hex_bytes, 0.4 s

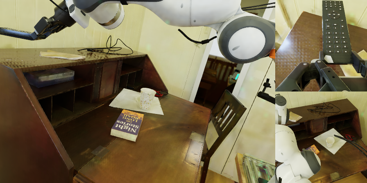R -349 95 676, -73 68 8, 11 0 99, 52. Camera 410, 6 34 94, 98 -19 0

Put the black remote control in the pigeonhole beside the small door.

6BF8F56CF7ED7EC81ADD6
